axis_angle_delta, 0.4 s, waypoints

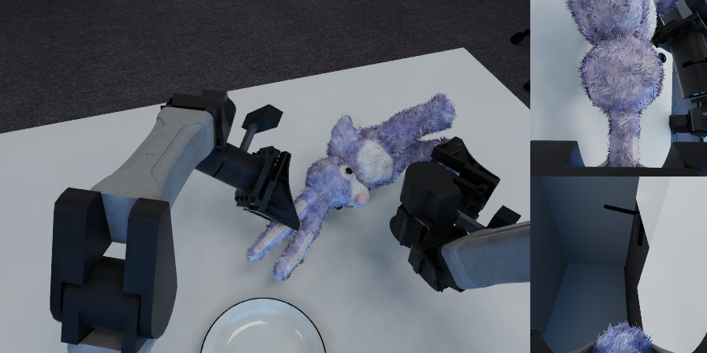R 370 -342 140, 46 -88 -6, -9 2 -100, 50. L 334 -50 95, -31 -78 -54, -65 -24 72, 24. Camera 4 76 645, 61 -16 -78, -26 -97 0

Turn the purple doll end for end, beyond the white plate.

right position: 0.3 -0.5 -4.0; rotation: 0.85 -0.52 -0.11 0.2; gripper: 1.1
left position: 0.2 -0.7 -4.2; rotation: 0.09 0.89 -0.45 0.7; gripper: 0.0
